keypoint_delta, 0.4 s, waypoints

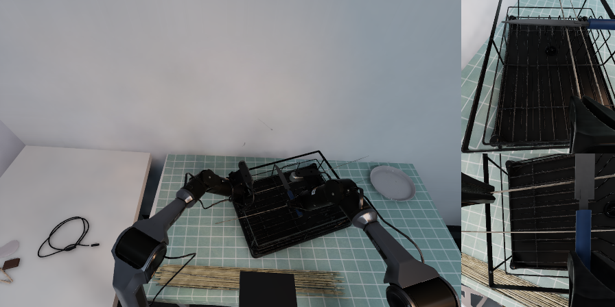R 221 729 375, -28 92 28, 95 21 25, 15. L 77 742 424, 73 66 19, 27 -2 -96, 3. Camera 925, 0 77 63, 100 0 0

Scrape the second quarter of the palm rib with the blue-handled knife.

R559519516512505496484499488 L502499499499498504502498495
